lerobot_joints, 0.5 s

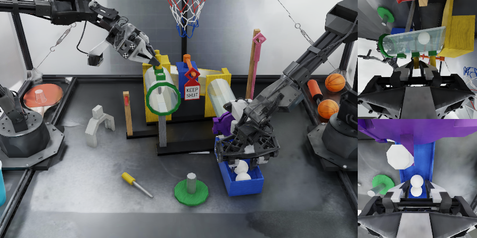R joints 28 10 27 -17 58 119, -111 -148 49, 24 3 -97, 15 -99 1, 45. L joints 27 -20 33 -49 42 -127, 78 80 260, -18 -78 -60, 98 -7 -20, 16. Camera -830 7 729, 81 1 -59, 1 -100 0
{"right_j1.pos": 27.7, "right_j2.pos": 10.3, "right_j3.pos": 27.5, "right_j4.pos": -16.9, "right_j5.pos": 58.3, "right_j6.pos": 119.3, "right_grip.pos": 58, "left_j1.pos": 26.8, "left_j2.pos": -19.6, "left_j3.pos": 32.9, "left_j4.pos": -48.9, "left_j5.pos": 42.3, "left_j6.pos": -127.3, "left_grip.pos": 21}

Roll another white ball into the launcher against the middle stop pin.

{"right_j1.pos": 27.7, "right_j2.pos": 10.1, "right_j3.pos": 28.1, "right_j4.pos": -16.9, "right_j5.pos": 57.9, "right_j6.pos": 119.6, "right_grip.pos": 39, "left_j1.pos": 26.4, "left_j2.pos": -19.7, "left_j3.pos": 33.2, "left_j4.pos": -48.3, "left_j5.pos": 41.9, "left_j6.pos": -127.6, "left_grip.pos": 47}
